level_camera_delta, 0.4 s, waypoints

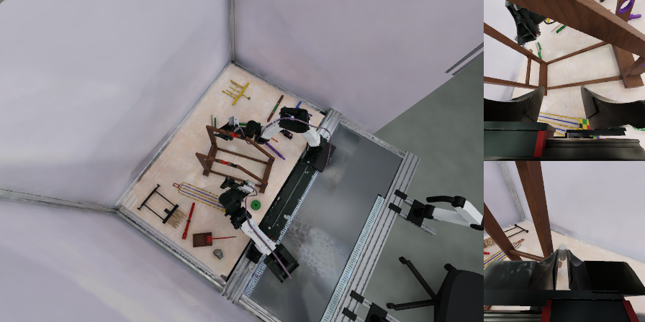R -131 1141 490, -99 -16 1, 1 1 100, 17. L -29 1155 233, 14 36 92, 82 47 -31, 80. Camera 1298, 1 96 28, 100 -1 0

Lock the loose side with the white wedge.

R501527497499500489483 L500500500500500500499
